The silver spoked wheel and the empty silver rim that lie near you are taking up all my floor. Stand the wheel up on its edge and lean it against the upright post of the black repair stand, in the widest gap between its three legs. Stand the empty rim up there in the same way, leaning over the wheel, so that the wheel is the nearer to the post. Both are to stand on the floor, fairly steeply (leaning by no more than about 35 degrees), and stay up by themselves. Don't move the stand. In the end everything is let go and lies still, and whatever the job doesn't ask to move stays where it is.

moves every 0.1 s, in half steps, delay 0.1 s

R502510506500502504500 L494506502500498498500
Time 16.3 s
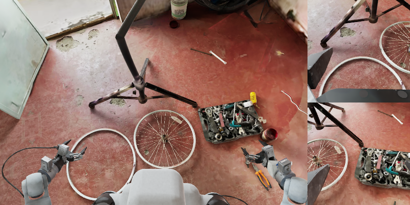C563 R603777326470556578593499536102e594749184 L377777332531557576591503460101e379749189

R507518510503504508500 L486510505
R512542523503506516500e515484507 L469524510502492494500e492476501
R514564535505508522500e523484514 L455536515503488492500e490474501
R507600546500508526500 L437564510499484490500
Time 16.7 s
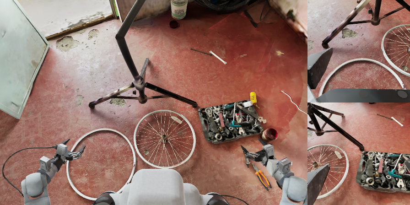C563 R605784332468550581594507533102e597750187 L372781334530555578593500464101e377748190

R496618558500510532500 L427576515499482486500
R475620568500506530500 L421590513499480486500
R461622569498502528500 L420598509497478488500e485514519
R445614572498498524500 L426604499495478488500e489514517
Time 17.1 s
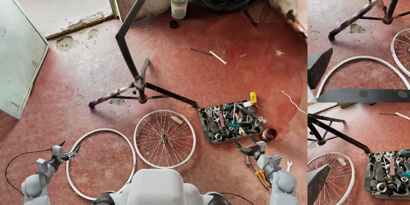C563 R600807345462542582592527529102e604756197 L357798337524553581597492477101e375750193

R437612571495496520500 L429608495495478490500
R422604567493494517500 L433612489493478492500
R418598568493492515500 L439612486493480492500
R408592566493490513500 L442612480492482495500
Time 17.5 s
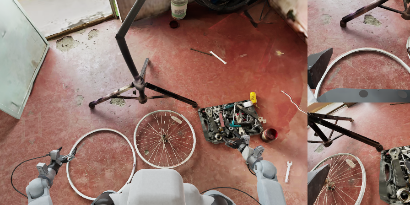C563 R585828359453540579586539532102e610766214 L344820335515555582599486492101e374754196

R406588567493490509500 L444614474492482497500
R398584563492486505500 L448614468490482499500
R394582561494486502500 L449616461490482499500
R394578559494484498500 L453612455488482501500
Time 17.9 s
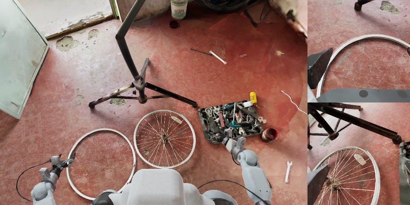C563 R564845372445542572582544537102e607780232 L333842329506560580599484505101e374760200

R389578554492482497500 L454614449488482501500
R393578553493480490500 L458608445488484503500
R393582551493478486500 L456608439486486503500
R406592555494474476500 L457604435486486505500
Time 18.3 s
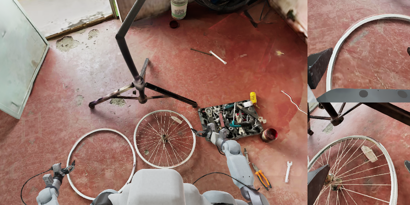C563 R542862382438549561579540547102e598792251 L324864319496567574598487517101e376767202

R418598558496470466500 L455600429484486507500
R466592562499472456500 L461594425484486507500
R507582568503474450500 L459584429487488509500
R540556561505482456500 L468568438488492507500
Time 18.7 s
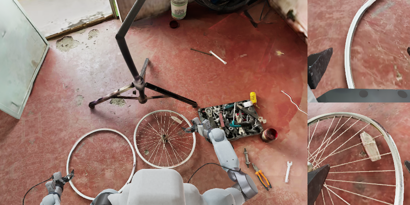C563 R534881394446568549576515563102e590795272 L316883305485573567596496526101e377771204

R546532551506486466500 L472552446490492505500
R542520531502492478500 L480532465494494504500
R525510520501496488500 L488522477496496504500
R511506509502498494500 L495510490
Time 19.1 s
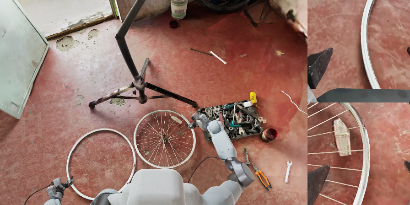C563 R542886401455576547573500568102e588792282 L311890297480576562595500530101e378774206

L500504496
hold
hold
R496510498500506500460 L499514508498500500460
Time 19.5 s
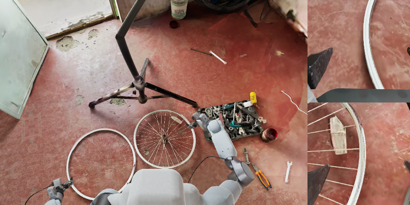C563 R542886402456576548573500569102e587793283 L311891296480576562595500530101e378775207

R496520496500510500460 L497526514498498500460
R487542493498516500460 L494538526500496498460
R486556497498520500465 L490550531498494498466
R480554503498512502477 L488548533498496500478
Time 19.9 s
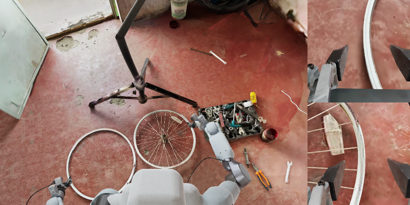C563 R541891402461576552578498562057e584795282 L311897300479577561595500532055e378779211

R485546513498506502488 L486542531500498500489
R493534521 L488534525
R491528519 L489528521
R497522512 L493520517
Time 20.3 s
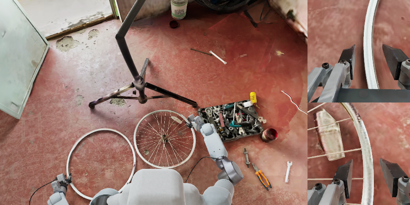C563 R537900405462576553581500559040e576798286 L309906306479577560594500533039e378786221

R497516508 L495514512
R500510504498500500461 L496506506500500500461
R500504500498500500461 L498502502500500500461
R502500500500500500472 L500500500500500500473
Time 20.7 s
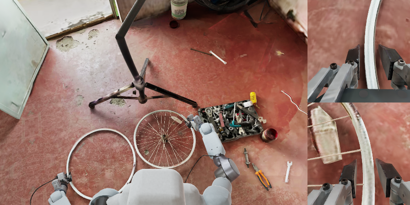C563 R536903406462576552581500559013e573797289 L308907308479577560594500533014e378787225

R502500500500500500488 L498500500500500500486
R500500500500500500488 L498500500500500500486
R502500500500500500487 L498500500500500500486
hold
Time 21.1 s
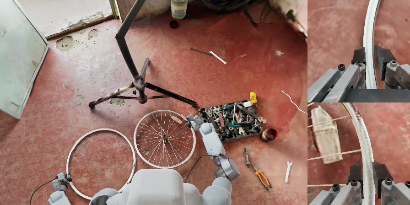C563 R536903406462576552581500559014e573797289 L308907308479577561594500533014e378787225

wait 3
L498490498498500504490
L496480498498500506490
L496452500497500510490
L494430500495498514490
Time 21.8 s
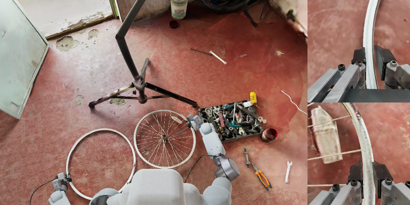C563 R536903406462576552581500559014e574798289 L308904307476577559594504533014e378784220

R502488500504500496490 L494406504495500518490
R502478500507500491490 L495394510495502520490
R496452500513500485490 L495378512496502524490
R490428501517498479490 L495368514494504526490
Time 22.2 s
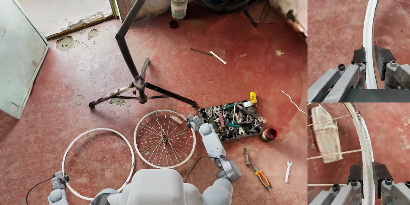C563 R537899405468577555581493558013e576798285 L307885306464576554592519534014e378774207

R467394514521492479490 L493362521494506526490
R442372526521488481490 L490360527494506526490
R413368544523480482490 L483360537494508528490
R397376551521474485490 L481364543494510528490
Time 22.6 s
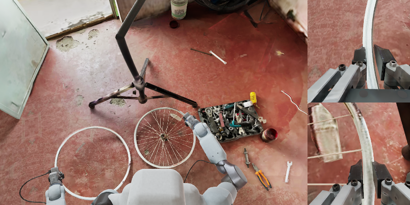C563 R531879409477574563573471562013e581797282 L304859309452572551588538529013e376763199

R383386552519472487490 L479366550494512530490
R375390551519470487490 L477368552494514530490
R369398541519468489490 L476370556494516530490
R368400535519468489490 L474372558496516532490
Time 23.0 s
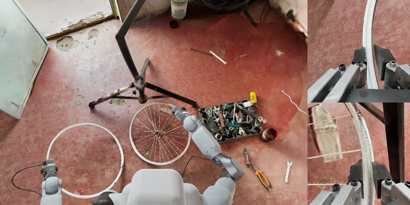C563 R510859419472569566555455570013e578794291 L300834318443564552580557518013e372754199

R367404523521468491490 L478376560496516534490
R365404513521468491490 L480376562496518534490e463438523
R366404499524468492490 L485376567496520536490e464434525
R365400491526466492490 L487376567497522538490
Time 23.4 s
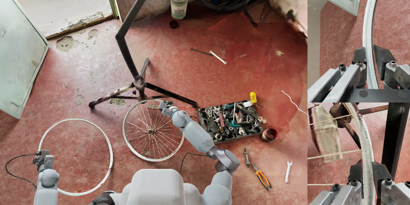C563 R486842422464562569535440572013e573790300 L296810330436551558566575506013e366744202

R370396479528466492490 L494384561499522540490
R376392472530468492490 L500388556501520542490
R387384466536468494490 L511400547503520544490
R395376463542468495490 L517408541505520546490
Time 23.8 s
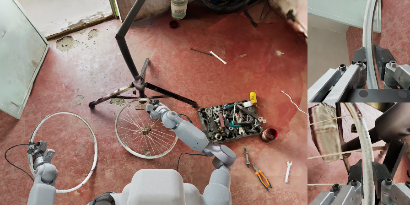C563 R463824417452552571514425565013e571787305 L296789341433532567541591497013e363736205

R416376468546472495490 L537416519505516544490e500470496
R434380472548474497490 L555418508505514544490e505470488
R455390483552480498490e510500493 L575426519506524532490
R470400494554484500490e507506489 L580432527507532522490
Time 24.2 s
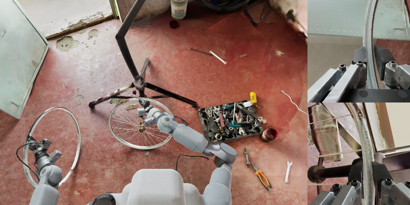C563 R450803411441530575500407537013e573785306 L306774344437511577512599496013e363731203

R481412479544490501490 L574454533505530512490
R490418467536496502490 L564472534504524506490
R486430469526496504490 L548486527502518502490
R483440481518498505490 L533486518502512500490
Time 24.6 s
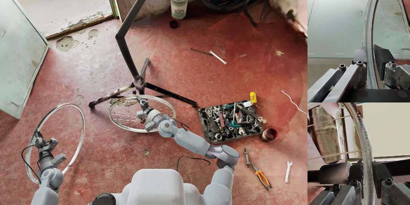C563 R448791407438511577498401513013e575786304 L319770350451507587508600496013e365728201

R492460495510500503490 L513486509e504510496
R492468497506498504490e494508496 L504486506e504512496
R492470497504498504490e494508496 L500486502
R494470500504500506490 L500490502
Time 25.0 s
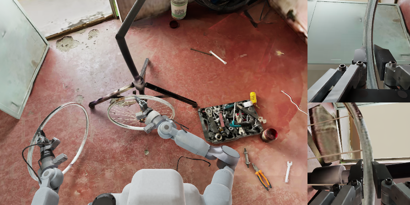C563 R448790407438510578497401511013e575786304 L321769350453507588508600496013e365729200

R494470500504500506490 L500490502
R494470500504500506490 L502488504
R494470500504500504490 L502488504
R494470500504500504490 L500488504
R494470500504500506490 L500488504
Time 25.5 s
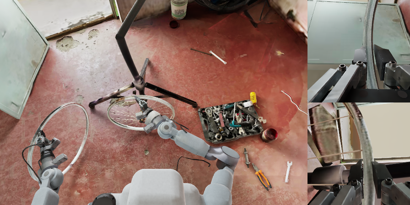C563 R448790407438510578497401511013e575787303 L321770350453508588508600496013e365729200

R492468499506498506490 L500488504
R494468500504498506490 L502488504
R496470500 L502488504
R496472502 L500490504
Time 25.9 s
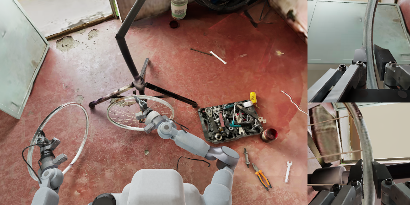C563 R448790406437510577498401511013e575787303 L321769350453507588508600496013e365729200

R496470502506500504490 L500490504
R496470502506500504490 L502490502
R496472502504500504490 L502490502
R496472502 L500490502
R496472502 L500490502
R496470502504500504490 L500490502
R496470502504500504490 L500490502
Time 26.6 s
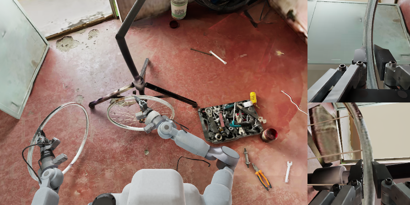C563 R448790407437510577498401511013e575787303 L321769350453507588508600496013e365729200

R496474500 L500490502
R494478498 L500490502
R494478500 L500494502
R496482500
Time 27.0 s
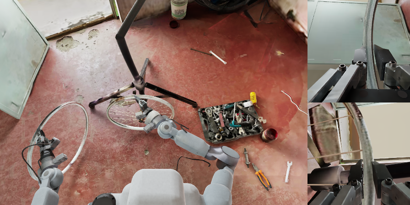C563 R448788407437509577498401510013e575787303 L321768351453507588508600497013e365729200

R498484500
R498484500
R498484500
R498484502
R498488502
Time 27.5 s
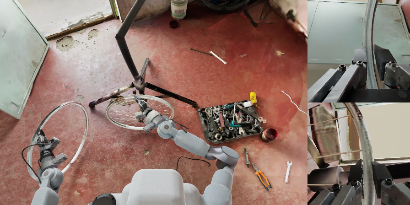C563 R448787407437508577499400510013e574787303 L321768351453506588507600497013e365729200

R498494500
R498496500
R498496500
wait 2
R497492512502502502490
R496488524
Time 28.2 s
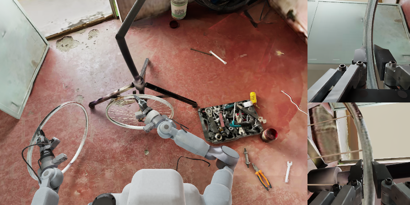C563 R447786407437507578500400509013e573787304 L321768351453506588507600497013e365729200

R498504536502506502490
R503522542502510502490
R502546528500508500490
R503558512
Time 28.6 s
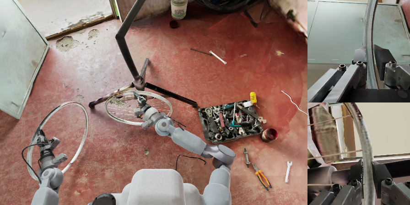C563 R447787414441504581502400506013e569788305 L321768351453506588507600497013e365729200

R501554516494502498490e483516489
R500546526490500499490e480510499
R503528546486500501490
R508524560484502501490
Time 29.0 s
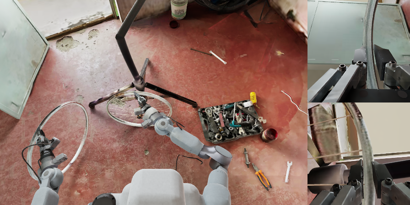C563 R447795419441508580502401512013e565789306 L321768351453506588507600497013e365729200

R506528564484502499490
R504532564484500499490
R506534558484500499490
R508536552484502497490
